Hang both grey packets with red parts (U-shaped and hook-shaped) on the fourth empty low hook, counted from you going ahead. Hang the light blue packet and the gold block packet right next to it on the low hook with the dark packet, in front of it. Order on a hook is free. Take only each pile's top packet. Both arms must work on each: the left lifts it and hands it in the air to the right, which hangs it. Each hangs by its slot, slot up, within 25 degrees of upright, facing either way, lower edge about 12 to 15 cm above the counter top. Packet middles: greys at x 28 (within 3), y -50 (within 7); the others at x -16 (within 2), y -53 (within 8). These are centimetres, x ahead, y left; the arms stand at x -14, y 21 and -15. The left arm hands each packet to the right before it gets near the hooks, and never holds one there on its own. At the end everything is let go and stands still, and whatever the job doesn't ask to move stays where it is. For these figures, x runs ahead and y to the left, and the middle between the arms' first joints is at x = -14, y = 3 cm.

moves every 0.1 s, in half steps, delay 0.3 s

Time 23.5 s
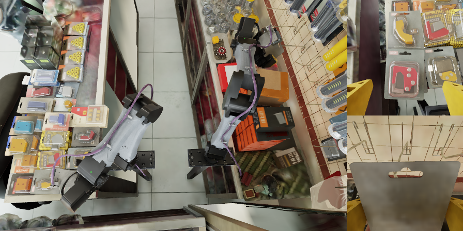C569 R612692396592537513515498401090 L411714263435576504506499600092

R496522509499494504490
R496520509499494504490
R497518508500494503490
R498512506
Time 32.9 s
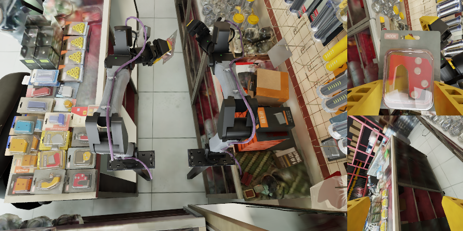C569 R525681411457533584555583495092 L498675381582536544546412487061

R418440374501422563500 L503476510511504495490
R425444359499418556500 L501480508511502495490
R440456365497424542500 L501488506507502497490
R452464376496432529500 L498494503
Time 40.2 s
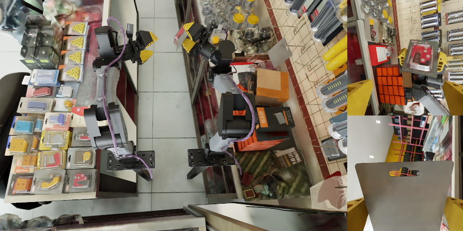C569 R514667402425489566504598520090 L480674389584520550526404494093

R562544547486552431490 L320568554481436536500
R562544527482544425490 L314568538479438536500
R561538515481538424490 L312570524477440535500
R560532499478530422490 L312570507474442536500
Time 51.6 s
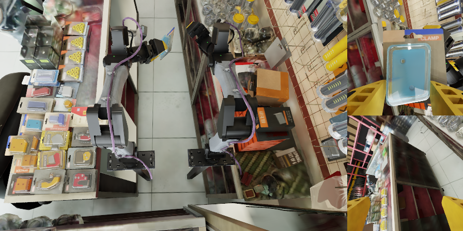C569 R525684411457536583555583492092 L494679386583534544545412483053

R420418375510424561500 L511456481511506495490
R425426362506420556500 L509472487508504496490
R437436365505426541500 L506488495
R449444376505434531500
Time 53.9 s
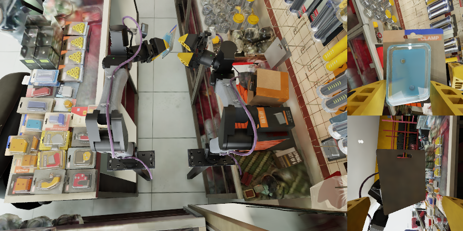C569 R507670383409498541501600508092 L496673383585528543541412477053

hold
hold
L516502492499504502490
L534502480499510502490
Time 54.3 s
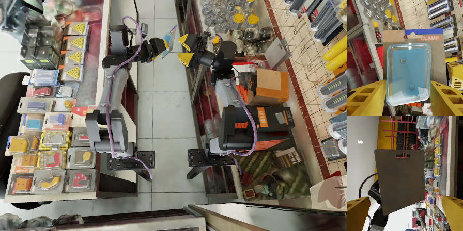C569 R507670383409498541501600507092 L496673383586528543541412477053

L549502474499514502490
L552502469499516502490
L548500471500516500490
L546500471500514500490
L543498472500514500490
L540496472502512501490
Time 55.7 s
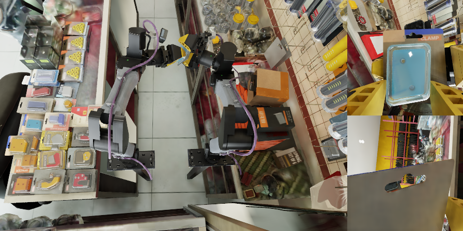C569 R507670382409495541499600509093 L512674375593525528533410472053

R500490500511496518500 L484492501486506472490
R502494501510498520500 L483494503484506474490
R502494501508500516500 L489494502487506481490
R503498502505500511500 L493496503489506487490
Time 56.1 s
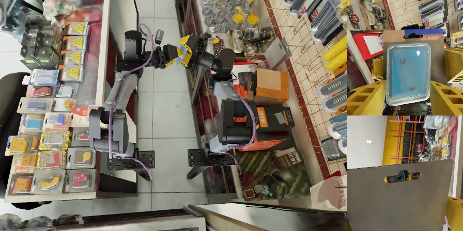C569 R507670383409487539491599512093 L510674376595515527522406475053

R502502504500502507500 L498500503493504493490
R501508508498502506500 L496506505494504495490
R502514511494502505500 L496510505492502497490
R502516511492504504500 L496512505491502499490
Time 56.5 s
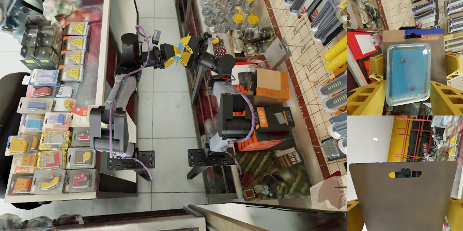C569 R507668381409481537487597518093 L509672376596509525515404477053

R501512508493502503500 L495510504493502500490
R501506506 L496506502
R500504503
hold
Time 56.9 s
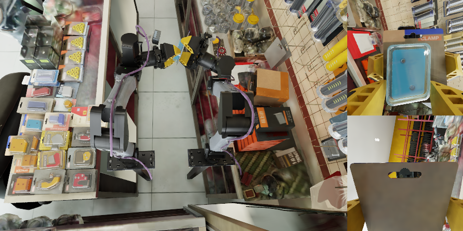C569 R508669382410480538485598516093 L509673376597508524513403480053

hold
hold
R500500500500500500492
R500500500500500500492
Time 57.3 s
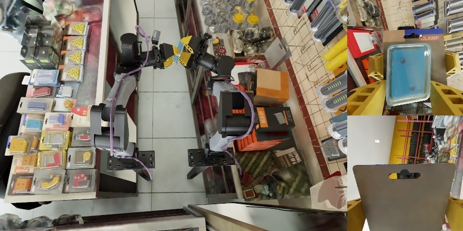C569 R508669383410480538485598515093 L508673376597508524513403480053

R500500500500500500483
R500500500500500500492
R500500500500500500492
R500500500500500500492 L499498502500500500514
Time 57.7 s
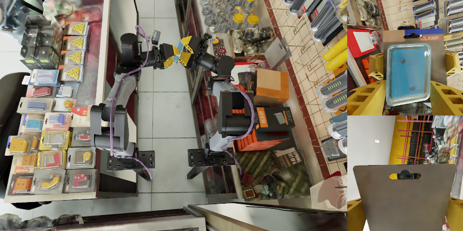C569 R508669383410480538485598515091 L508674376597508524513403481053

L500498500500500500514
L500498500501500498511
L499496502
L499496502
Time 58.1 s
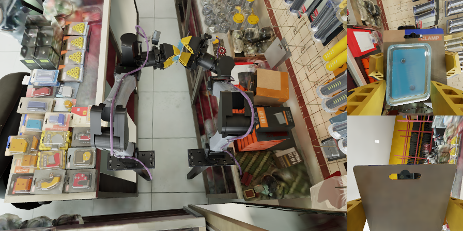C569 R508669383410480538484598515091 L508674376597509523513403482065

L499496502
L485494504503498500500
L469494505
R505486521504512498490 L438496517502488504500
R512472541507524497490 L418498527501482506500
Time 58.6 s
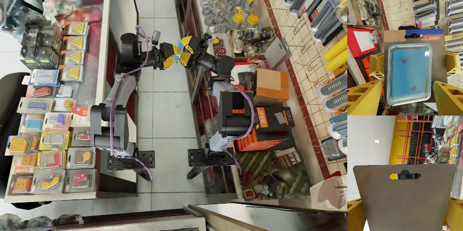C569 R508669383410480538484598515091 L508674377597508524513403481066

R527452569510546490490 L396508548500468510527
R537428586515560483490 L385520563499458514527
R546418580517570470490 L374534572496448519514
R553426570514572461490 L363544576492440524500
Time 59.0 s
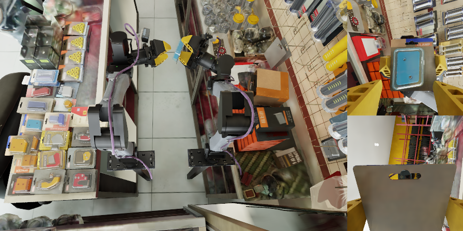C569 R509670386412481544486598514091 L497673381594509532516403482073

R558452552506570450490 L352550571490436527500
R562472537500566443490 L343550564489434529500
R564484514493560435490 L338554550488436531500
R565484495491554431490 L333554539485436531500
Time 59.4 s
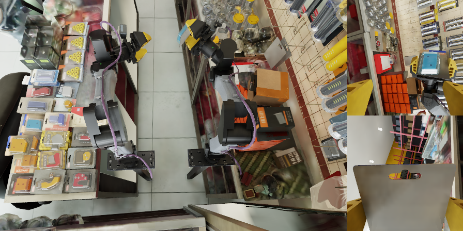C569 R516659400431489572508597523091 L473676393580517558528405489093

R567484469488546427490 L329554524482438531500
R568484453486540423490 L329554511481440533500
R567486435483532421490 L328554496478442534500
R566488422480528419490 L329554484475444531500
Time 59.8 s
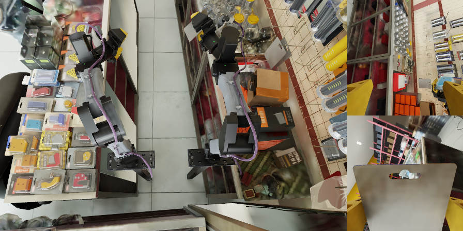C569 R525660403454512588541591510091 L447682399554529579540409506093

R571488408479524420490 L330554468472446532500
R577488400476520424490 L333554458470446530500
R598482398479522433490 L337554441468448531500
R617476400483524441490 L340554431464450529500
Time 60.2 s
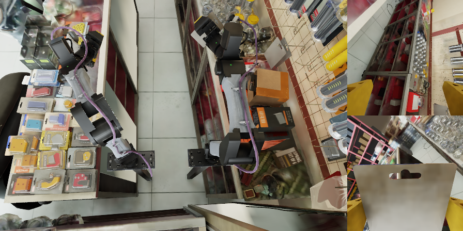C569 R535661395478535591572569491091 L419689398525542587547416527093

R643470399490532453490 L345552417463452527500
R654464397495538462490 L351552406460454525500
R647456389502538467490 L362552395458456524500
R637452382504538468490 L369550385456456520500
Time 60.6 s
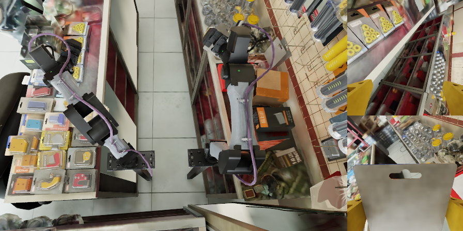C569 R552662382502549587586544474091 L393695388496554584546427550093

R620456372502538470490 L378548375454458519500
R608466366498538472490 L384548367453458518500
R589478357494538474490 L394550356451460514500
R575488352492538474490 L403554351450462511500
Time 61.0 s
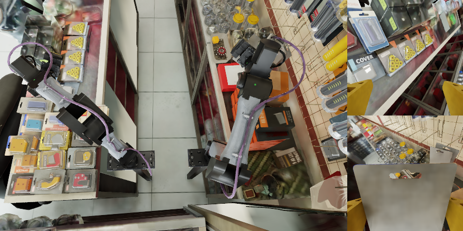C569 R579657365533548582581530450091 L371701372473566570538440571093

R558504352488534479490 L414556343448464507500
R547514356487530481490 L424558339446464506500
R534526364487526483490 L437556335446466503500
R524534374489520485490 L447554331446468500500
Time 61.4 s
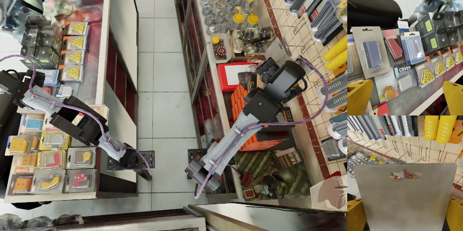C569 R596655343559545567567519428091 L357707353458575552526455585093

R510534384492516484490 L457552325445468497500
R499528393494512481490 L464550321445468494500
R491532410496506475490 L480540347450474494500
R491534424497504470490 L492530375456480493500
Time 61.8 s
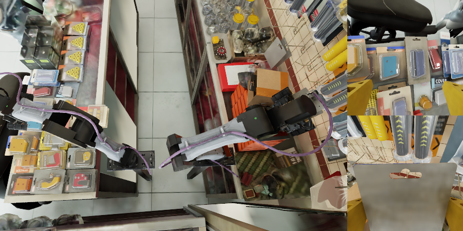C569 R608663311579546539540509409091 L344716326450583524507476597093

R500556446496498468490 L501516424467490494500
R509568457497496463490 L506510458476496495500
R512560477496492465490 L508506479482498494500
R512540487495490466490 L507506483486498495500
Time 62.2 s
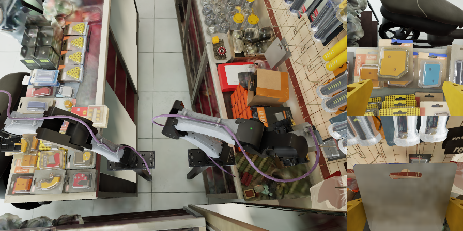C569 R608676290587544522521507403091 L341720306450586503494493600093

R510492503490486466490 L509506484486498495500
R507466510490486470490 L508506486486500495500
R504454515490486473490 L507506487489500495500
R501460516492486480490 L504504491492500497500
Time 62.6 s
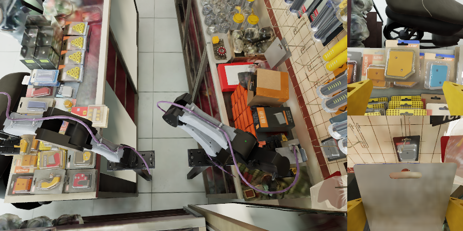C569 R609692284590538520518508402091 L341721305450587501494496600093

R500466517495488484490 L504502495
R498472516496488485490
R497476515497490488490
R497484510499492492490
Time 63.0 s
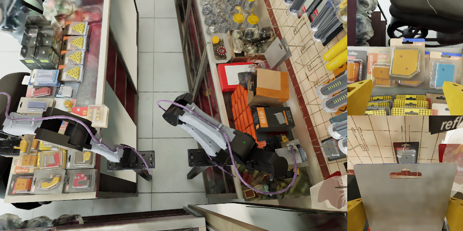C569 R610689284592534521520504402091 L341721303452587496494501600093

R498492506
hold
hold
hold
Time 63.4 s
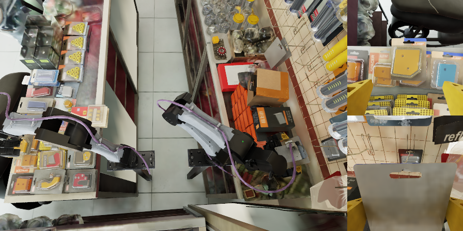C569 R610686286593529524525502403091 L341721303452587496494501600093

hold
hold
R516506505
R532510511
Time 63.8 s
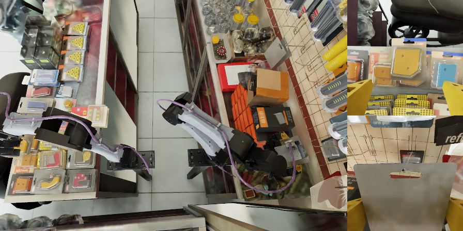C569 R610686286593528525525502403091 L341721303452587496494501600093

R553518516
R568528515502506504490
R566532504502512504490
R560526492501516498490
R545516483499516494490
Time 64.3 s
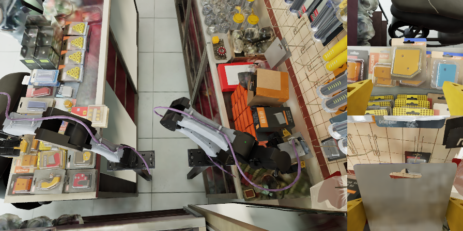C569 R615688291591529531532501405091 L341721303452587496494501600093

R535506483499514494490
R525500489499512494490
R517498493501508496490
R511500495501508496490
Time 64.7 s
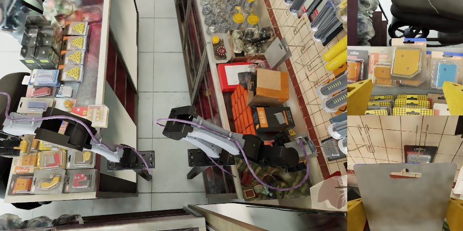C569 R622693291591531528529502404091 L341721303452587496494501600093

R508504496501508498490
R505504496503506500490
R505502496503506500490
R505502496503506500490
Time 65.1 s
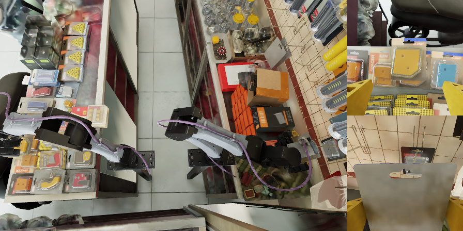C569 R624694291591530527528501404091 L341721303452587496494501600093

R504504498
R502504497
hold
hold
